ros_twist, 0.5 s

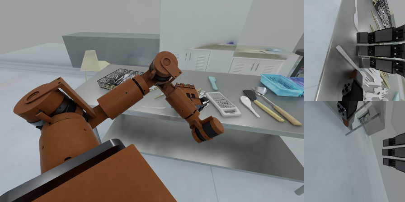R 501 -437 -225, 58 13 -80, -15 99 5, 114, tips -129 -30 147, -227 -163 111, -204 -195 108, -176 -221 95. L 628 435 7, 4 8 -100, -18 98 7, 14, tips -133 70 118, -118 90 115, -87 108 113, -63 132 104. Base. Head 53 35. Camera 57 44 513, 50 65 -57, 80 -60 0

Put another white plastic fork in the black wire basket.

right_twist: {linear: {x: 0.000, y: 0.000, z: 0.000}, angular: {x: 0.00, y: 0.00, z: 0.00}}
right_gripper: {position: 0.114}
right_thumb: {thumb_x: 0.000, thumb_y: 0.000, thumb_z: 0.000}
right_index: {index_x: 0.000, index_y: 0.000, index_z: 0.000}
right_middle: {middle_x: 0.000, middle_y: 0.000, middle_z: 0.000}
right_ring: {ring_x: 0.000, ring_y: 0.000, ring_z: 0.000}
left_twist: {linear: {x: -0.003, y: 0.003, z: 0.041}, angular: {x: 0.01, y: 0.03, z: 0.00}}
left_gripper: {position: 0.013}
left_thumb: {thumb_x: -0.001, thumb_y: -0.002, thumb_z: 0.002}
left_index: {index_x: 0.002, index_y: -0.002, index_z: 0.000}
left_middle: {middle_x: 0.000, middle_y: 0.000, middle_z: 0.000}
left_ring: {ring_x: 0.000, ring_y: 0.000, ring_z: 0.000}
cmd_vel: {linear: {x: 0.000, y: 0.000}, angular: {z: 0.000}}
head: {pan: 0.00, tilt: 0.00}
